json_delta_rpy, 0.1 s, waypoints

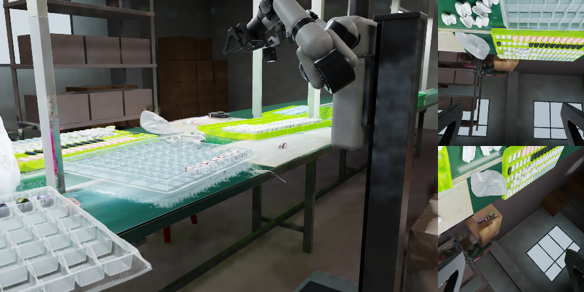R 457 -179 412, 59 57 -57, -12 76 63, 89. L 279 267 349, 78 1 -62, -5 100 -5, 89. Camera -451 1287 304, 60 -77 -20, -79 -61 -1

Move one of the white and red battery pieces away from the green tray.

{"right": {"position": {"x": 9.6, "y": 50.9, "z": 3.6}, "rotation": {"roll": -0.1, "pitch": 0.7, "yaw": 2.0}}}
